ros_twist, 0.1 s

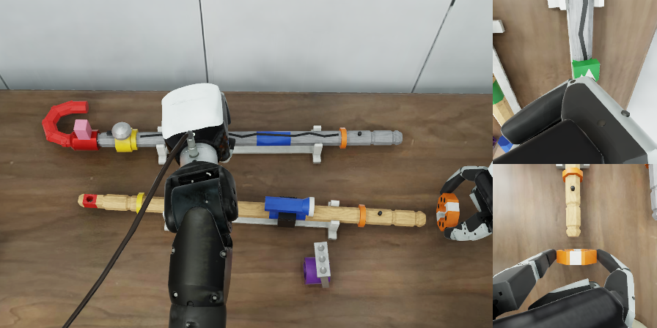R 479 -281 62, 2 40 -92, 100 -6 0, 52, tips -9 120 183, -8 191 178, -16 123 109, -30 128 112, -51 130 118. L 594 42 73, 13 -33 -94, 99 -4 15, 37, tips 48 133 169, 45 188 164, 39 129 100, 54 130 101, 76 130 103. Camera 150 8 844, 46 0 -89, 1 -100 0

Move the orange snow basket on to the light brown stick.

right_twist: {linear: {x: -0.001, y: 0.007, z: -0.004}, angular: {x: 0.02, y: 0.11, z: -0.04}}
right_gripper: {position: 0.005}
right_thumb: {thumb_x: 0.000, thumb_y: 0.000, thumb_z: 0.000}
right_index: {index_x: 0.000, index_y: 0.000, index_z: 0.000}
right_middle: {middle_x: 0.000, middle_y: 0.000, middle_z: 0.000}
right_ring: {ring_x: 0.000, ring_y: 0.000, ring_z: 0.000}
right_little: {little_x: 0.000, little_y: 0.000, little_z: 0.000}
left_twist: {linear: {x: -0.080, y: 0.038, z: 0.006}, angular: {x: 0.00, y: 0.00, z: 0.00}}
left_gripper: {position: 0.044}
left_thumb: {thumb_x: 0.000, thumb_y: 0.000, thumb_z: 0.000}
left_index: {index_x: 0.000, index_y: 0.000, index_z: 0.000}
left_middle: {middle_x: 0.000, middle_y: 0.000, middle_z: 0.000}
left_ring: {ring_x: 0.000, ring_y: 0.000, ring_z: 0.000}
left_little: {little_x: 0.000, little_y: 0.000, little_z: 0.000}
